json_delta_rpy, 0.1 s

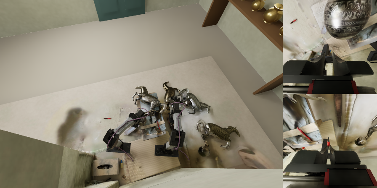R 244 -264 335, 8 2 -100, 9 -100 -1, 7. L 184 101 348, 16 4 -99, -31 -95 -9, 27. Camera -163 3 1672, 47 3 -88, 7 -100 0

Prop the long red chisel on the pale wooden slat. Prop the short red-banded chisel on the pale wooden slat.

{"right": {"position": {"x": -4.4, "y": 14.4, "z": -0.7}, "rotation": {"roll": 0.0, "pitch": -0.2, "yaw": 1.7}, "grip": 0.00}, "left": {"position": {"x": 3.1, "y": 14.8, "z": -5.1}, "rotation": {"roll": -0.1, "pitch": 0.1, "yaw": -0.7}, "grip": 0.32}}
